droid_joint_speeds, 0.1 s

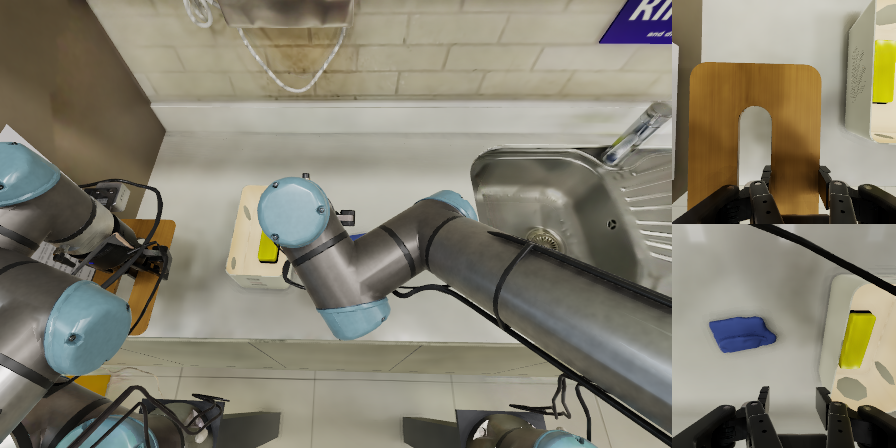R joints 125 -87 123 -149 -106 32, 403 46 168, 46 -1 -89, 2 100 0, 50. L joints 71 -122 137 -105 -90 -200, 284 348 164, 0 -1 -100, 3 -100 1, 47. Camera 80 -9 755, 47 3 -88, 3 -100 -2

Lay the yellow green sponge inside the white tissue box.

[-0.47, -0.50, 0.42, -0.01, 0.20, -0.43, 0.43, 0.00, 0.00, 0.00, 0.00, 0.00, 0.00, 0.92]
